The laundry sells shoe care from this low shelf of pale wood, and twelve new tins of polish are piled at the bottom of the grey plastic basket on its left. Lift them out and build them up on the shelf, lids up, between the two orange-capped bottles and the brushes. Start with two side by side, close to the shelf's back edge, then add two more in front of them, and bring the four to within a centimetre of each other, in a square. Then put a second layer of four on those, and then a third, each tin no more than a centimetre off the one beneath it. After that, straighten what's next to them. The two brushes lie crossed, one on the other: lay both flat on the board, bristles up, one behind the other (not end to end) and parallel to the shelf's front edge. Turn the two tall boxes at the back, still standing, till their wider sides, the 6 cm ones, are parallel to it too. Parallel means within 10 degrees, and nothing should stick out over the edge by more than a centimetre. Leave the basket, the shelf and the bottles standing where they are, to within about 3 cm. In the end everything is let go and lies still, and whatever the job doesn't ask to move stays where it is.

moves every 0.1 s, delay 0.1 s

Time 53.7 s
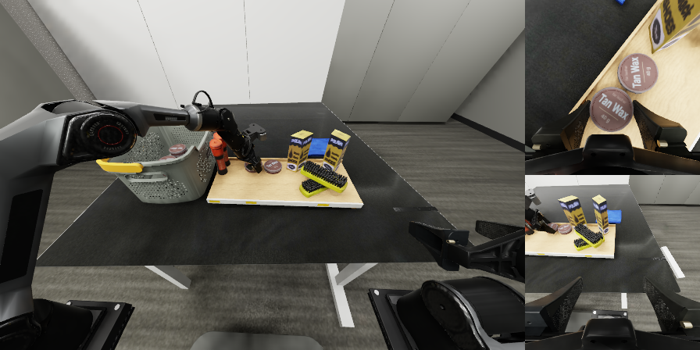C543 R575562281499563577600500501106 L490597364538589526557500418072

L499503498499500500511
L498504498
L498504498
L498504498
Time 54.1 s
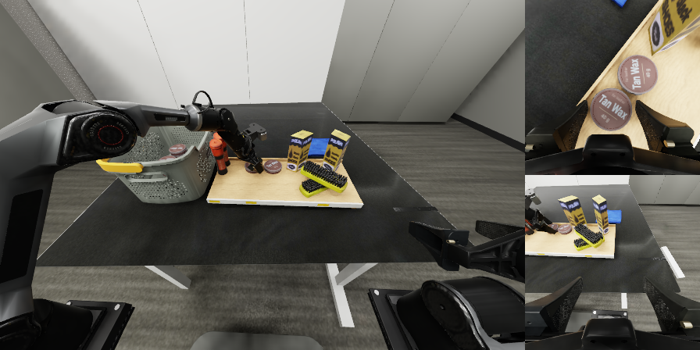C543 R575562281499563577600500501106 L490597364538588527557500418083

L498490498
L498476498
L498452498500500499500
L499429501503500498500
L497413503506497496500
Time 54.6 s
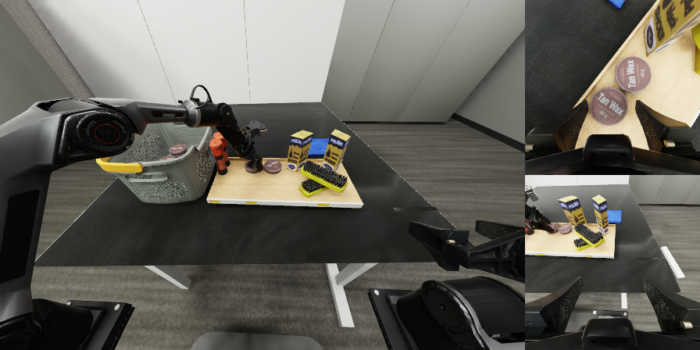C543 R575562281499563577600500501106 L491588363539589525556498417083

L494409504506494495500
L474422509505485496500
L455435514503478497500
L435460521502473499500
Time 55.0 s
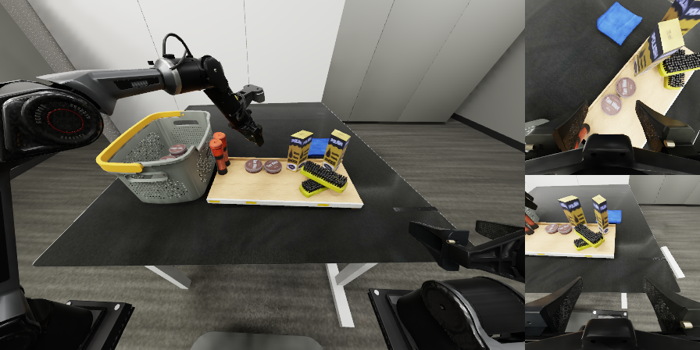C543 R575562281499563577600500501106 L488563365541585534565499424083

L421478528501470501500
L416490529500469502500
L416496528499469502500
L417496528500468501506
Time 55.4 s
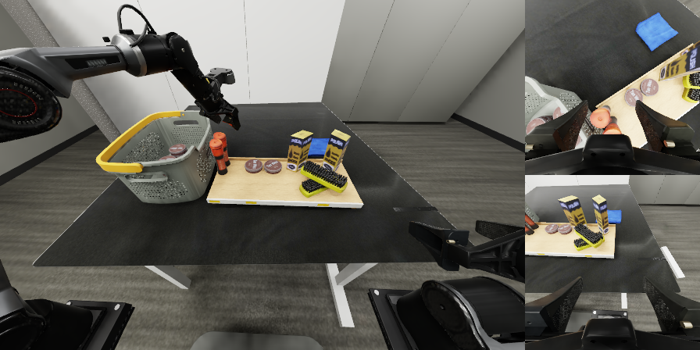C543 R575562281499563577600500501106 L463559375527585545586500450083

L417494528501468501506
L418494527502468501505
L417494527503468501500
L418502528503467501500
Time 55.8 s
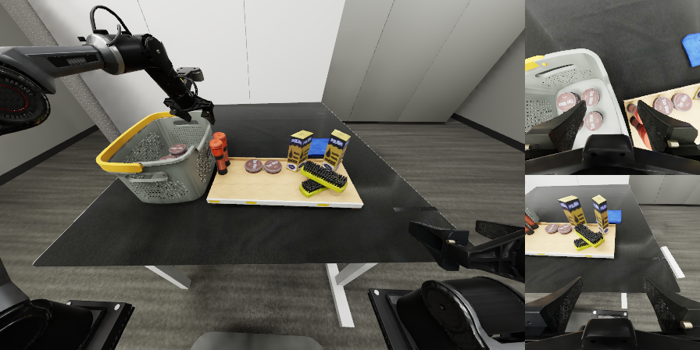C543 R575562281499563577600500501106 L437558384509585551598500482090

L419511528503466501500
L424526526501464501500
L429537524500463501500
L446551519497466500500
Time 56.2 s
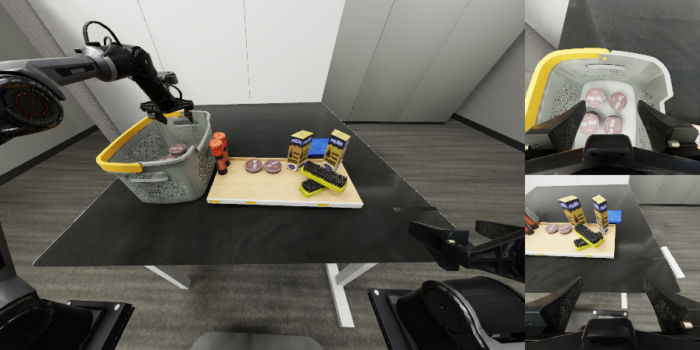C543 R575562281499563577600500501106 L414566392489586551598501521090

L459560513495469499500
L476554507495479499500
L486545502495487499500
L492523501498494500500
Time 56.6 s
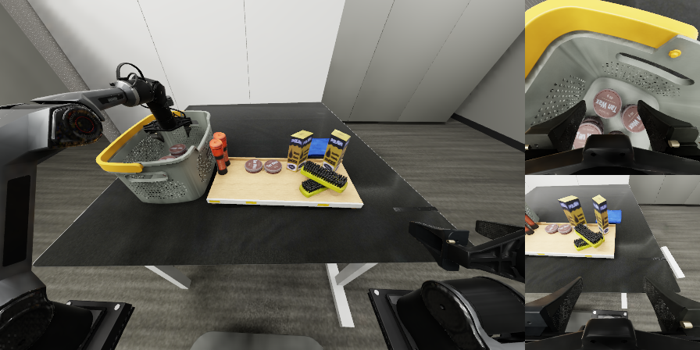C543 R575562281499563577600500501106 L405587395478589540589502545090

L493506502500497501500
L494496503
L494495503
L494495502
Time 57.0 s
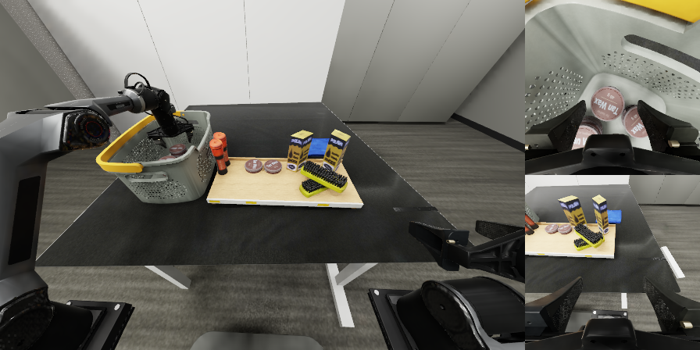C543 R575562281499563577600500501106 L405589395478590538589502546090

L494495502
L495496502
L496497501
L498499500
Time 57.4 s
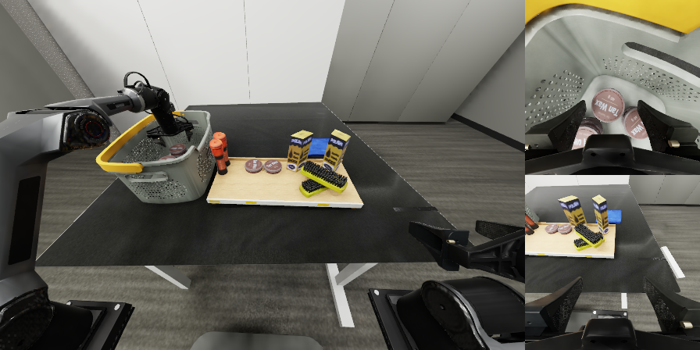C543 R575562281499563577600500501106 L405588395477589540588502547090

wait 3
L496504498
L492507498
L493513498
L496516499
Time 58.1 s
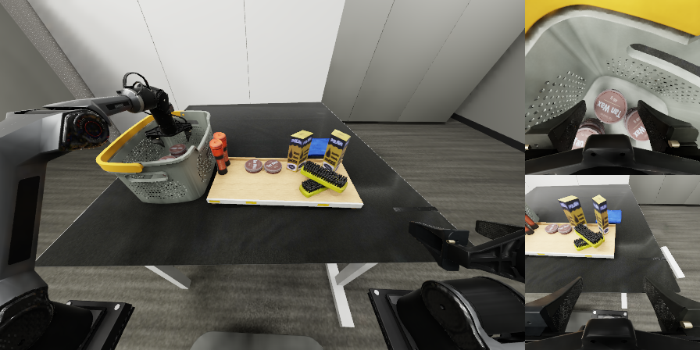C543 R575562281499563577600500501106 L402589395476589539588502548090

L500519500
L501521500
L502519500
L502516500
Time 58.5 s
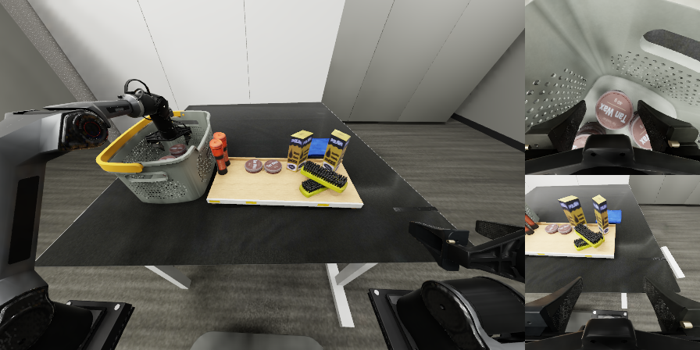C543 R575562281499563577600500501106 L401595395476589539588502548090

L502510500
L502505500
L502503499
L502504499
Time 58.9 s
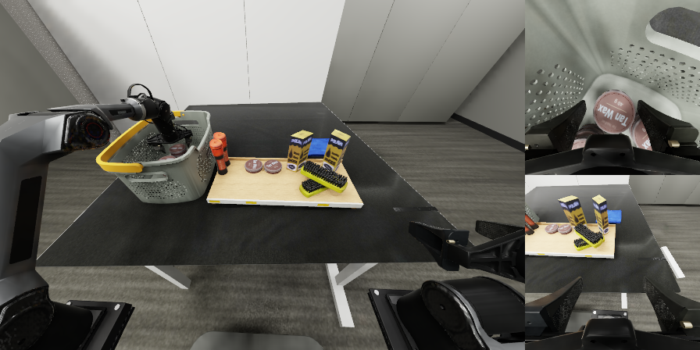C543 R575562281499563577600500501106 L401596395476589539588502548090

L502504499
L502503499
L502502499
hold
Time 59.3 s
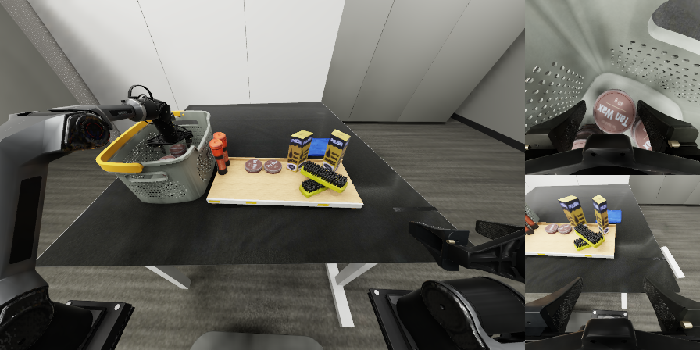C543 R575562281499563577600500501106 L401597394476589539588502548090

hold
L501498501
L501498501
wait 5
L500499500500500500460
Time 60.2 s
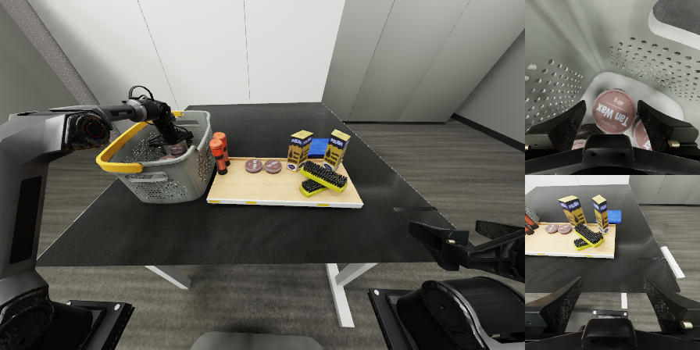C543 R575562281499563577600500501106 L402598394476589539588502548090

L500499500500500500460
L500499500500500500460
L500499500500500500460
L500499500500500500460
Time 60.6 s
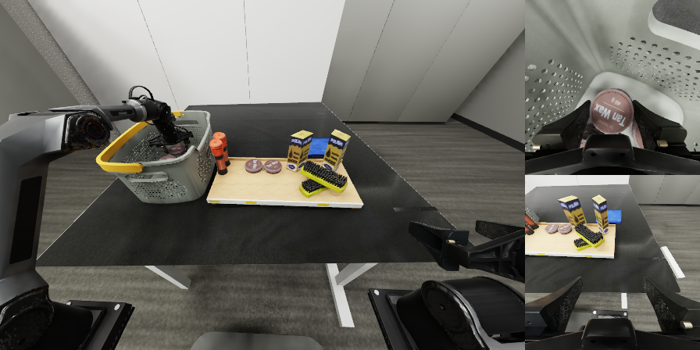C543 R575562281499563577600500501106 L402598394476589539588502548071

L500499500500500500460
L500485500
L500471500501500500490
L505449498503503501490
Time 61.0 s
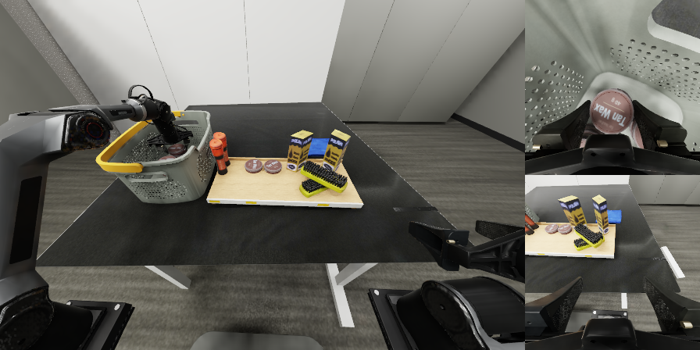C543 R575562281499563577600500501106 L401595394476589538588503548072

L510432496505506502490
L523423490506512501490
L533422485506517501490
L548436476504521500490
